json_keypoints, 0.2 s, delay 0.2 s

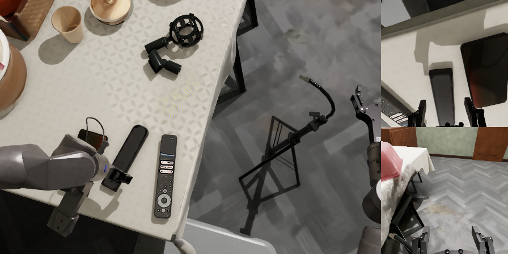R 567 -242 136, 95 12 -29, 14 -99 3, 70. L 252 283 50, 15 -2 -99, 23 97 1, 65. Camera 149 66 1008, 25 7 -96, 28 -96 0
{"right": {"points": [453.2, -256.8, 171.6, 560.7, -197.6, 134.8, 573.1, -286.9, 137.8]}, "left": {"points": [233.6, 285.8, 168.8, 261.7, 324.4, 50.8, 241.9, 242.0, 49.6]}}

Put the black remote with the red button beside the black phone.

{"left": {"points": [196.2, 292.2, 132.0, 256.3, 319.5, 24.2, 238.0, 242.3, 23.7]}}
